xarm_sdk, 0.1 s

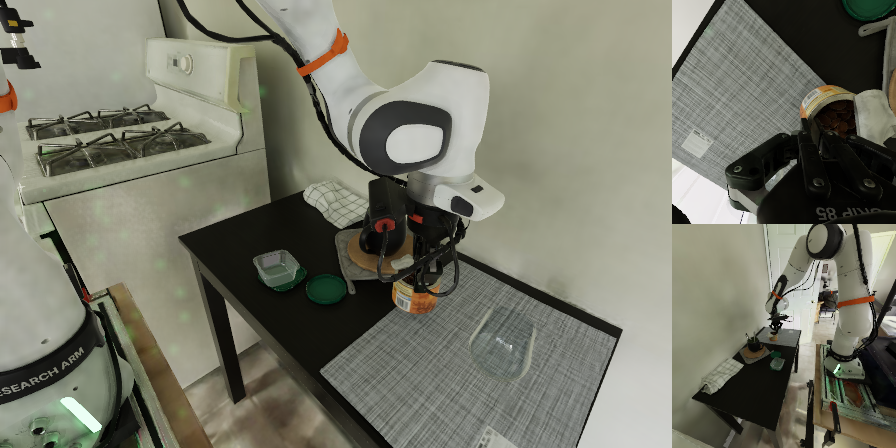R 491 -211 111, -1 -2 -100, 73 69 -2, 10. Camera 88 -437 497, 57 63 -52, 75 -67 1
arm.set_servo_cartesian([491.3, -211.0, 110.8, -178.7, 0.4, 133.3])
arm.set_gripper_position(93)

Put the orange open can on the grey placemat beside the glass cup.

arm.set_servo_cartesian([530.0, -249.1, 94.4, -180.0, -0.1, 134.8])
arm.set_gripper_position(2)
